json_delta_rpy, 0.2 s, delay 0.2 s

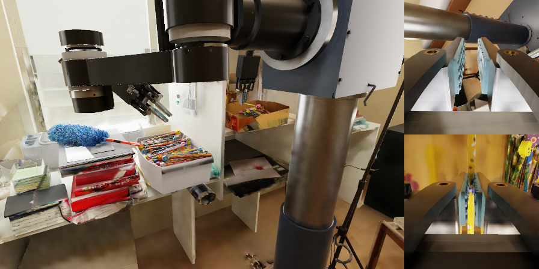R 482 -174 311, 15 -2 -99, -11 -99 0, 5. L 351 290 335, -67 -46 -58, 37 48 -80, 12. Camera -302 599 517, 78 -54 -33, -57 -82 0

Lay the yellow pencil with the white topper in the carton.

{"right": {"position": {"x": -0.1, "y": 0.5, "z": -10.7}, "grip": 0.02}}
